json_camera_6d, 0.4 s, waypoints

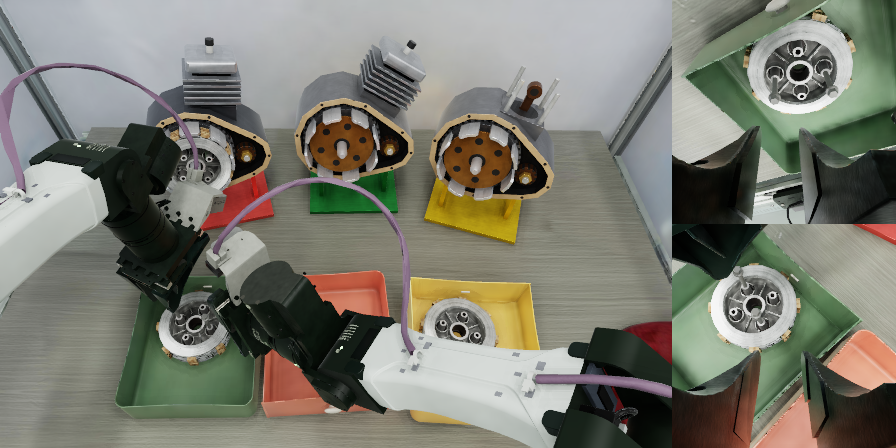R -132 123 655, -66 -18 73, 67 -57 47, 32. L -237 96 669, 8 50 86, 89 35 -29, 31. Camera 709, 0 -60 -80
{"right": {"position": [-0.132, 0.123, 0.655], "rotation": [-0.331, -0.802, -0.497, 0.671, -0.570, 0.473], "gripper": 0.032}, "left": {"position": [-0.237, 0.096, 0.669], "rotation": [0.443, -0.796, 0.414, 0.893, 0.349, -0.285], "gripper": 0.031}}

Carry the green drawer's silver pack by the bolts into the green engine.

{"right": {"position": [-0.165, 0.136, 0.665], "rotation": [-0.296, -0.749, -0.594, 0.619, -0.623, 0.477], "gripper": 0.032}, "left": {"position": [-0.238, 0.098, 0.674], "rotation": [0.319, -0.835, 0.448, 0.947, 0.257, -0.195], "gripper": 0.032}}
